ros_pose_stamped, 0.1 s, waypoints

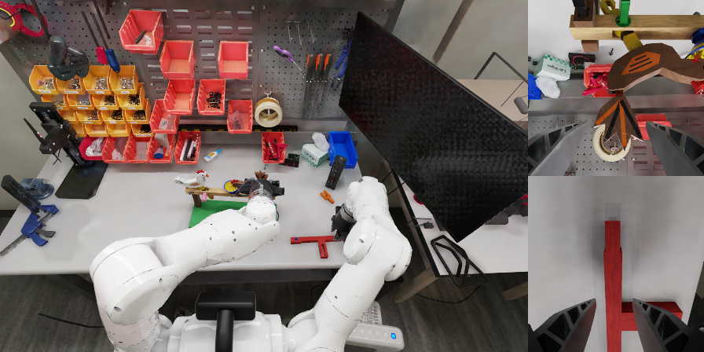R 416 -366 55, 0 13 -99, -100 -6 0, 33. L 502 -74 298, 86 -1 -51, 2 100 2, 53. Camera -81 -61 1046, 62 -2 -78, 0 -100 3
right_pose: {position: {x: 0.4164, y: -0.3659, z: 0.0549}, orientation: {x: -0.726, y: 0.685, z: 0.044, w: 0.045}}
right_gripper: {position: 0.0326}
left_pose: {position: {x: 0.5024, y: -0.0739, z: 0.2980}, orientation: {x: 0.017, y: 0.868, z: 0.004, w: 0.497}}
left_gripper: {position: 0.0526}

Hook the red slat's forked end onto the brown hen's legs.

right_pose: {position: {x: 0.4166, y: -0.3669, z: 0.0538}, orientation: {x: -0.727, y: 0.684, z: 0.044, w: 0.042}}
right_gripper: {position: 0.0336}
left_pose: {position: {x: 0.5025, y: -0.0739, z: 0.2978}, orientation: {x: 0.016, y: 0.868, z: 0.004, w: 0.496}}
left_gripper: {position: 0.0521}
